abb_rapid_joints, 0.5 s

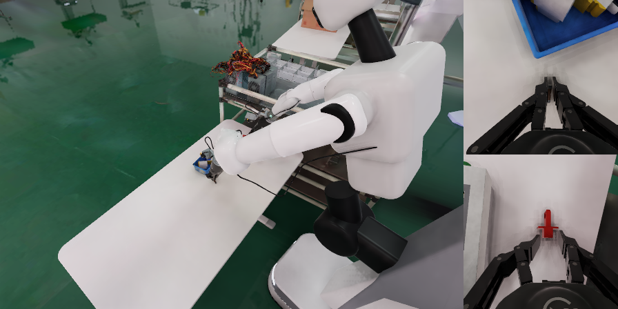R joints 74 -75 -82 43 -140 -32 111, 591 -172 28, 52 7 -85, 42 -89 18, 29. L joints -75 63 82 -62 132 48 -129, 495 216 14, 34 -5 -94, -14 -99 0, 7. Camera -136 689 997, 50 -49 -71, -69 -72 0
T_ROB_R: MoveAbsJ [74.2,-75.1,-82.0,42.7,-140.1,-32.3,111.5], vmax, fine, tool0;
T_ROB_R: g_MoveTo 28.8;
T_ROB_L: MoveAbsJ [-75.4,63.5,82.3,-62.0,132.1,48.4,-129.5], vmax, fine, tool0;
T_ROB_L: g_MoveTo 6.9;

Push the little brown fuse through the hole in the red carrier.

T_ROB_R: MoveAbsJ [73.7,-77.6,-82.4,36.6,-137.2,-29.0,108.0], vmax, fine, tool0;
T_ROB_R: g_MoveTo 0.0;
T_ROB_L: MoveAbsJ [-75.3,63.5,82.4,-61.9,132.0,48.6,-129.5], vmax, fine, tool0;
T_ROB_L: g_MoveTo 0.0;
